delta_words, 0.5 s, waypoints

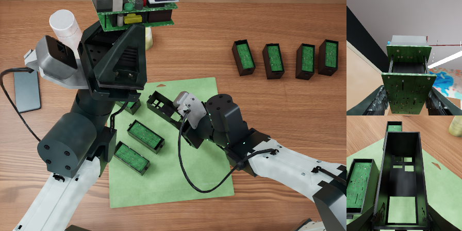R 18 764 277, -67 58 47, 58 0 82, 40. L -50 310 236, 45 -80 40, 36 -24 -90, 34. Camera 863, 0 94 35, 100 -1 0

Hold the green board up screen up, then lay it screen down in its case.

R down 64 tipnear 1 cw 1 tipright 2 close 10 L right 24 down 40 away 44 tipnear 15 cw 2 tipleft 4 close 11
